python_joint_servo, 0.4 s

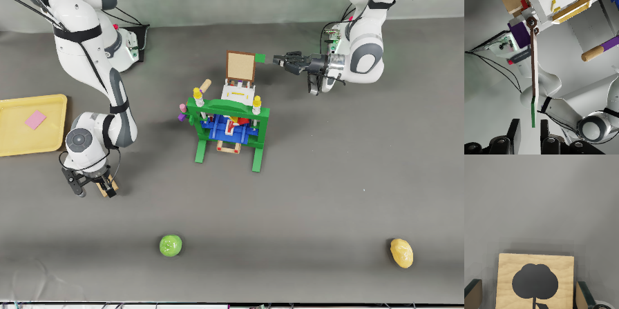R joints 48 39 -39 -124 22 159 49, 593 -491 18, 16 -21 -97, -79 -61 0, 84. L joints 9 0 -29 -169 -100 92 15, 187 167 221, -18 -98 -1, 89 -16 42, 20. Camera 827 39 1061, -32 -4 -95, 0 100 -4
right.servo_j([0.829, 0.675, -0.685, -2.158, 0.386, 2.778, 0.863])
right.gripper.move(0.084)
left.servo_j([0.161, 0.007, -0.509, -2.950, -1.748, 1.604, 0.260])
left.gripper.move(0.020)

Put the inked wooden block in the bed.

right.servo_j([0.836, 0.676, -0.687, -2.165, 0.384, 2.784, 0.872])
right.gripper.move(0.085)
